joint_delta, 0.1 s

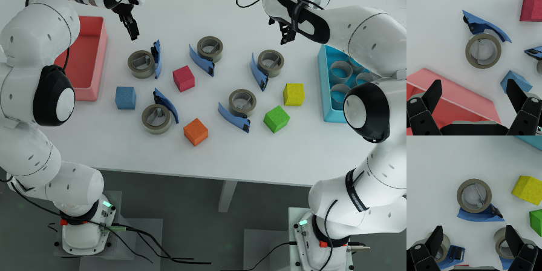R joints -9 12 29 -100 -7 111 87, 587 -199 205, 1 0 -100, -90 -44 -1, 88. L joints -10 0 -5 -113 1 115 46, 557 307 204, 0 0 -100, -84 -55 -1, 88. Camera -246 -4 1195, 40 2 -92, 8 -100 1

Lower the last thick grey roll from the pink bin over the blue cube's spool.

R501506500506500499500500
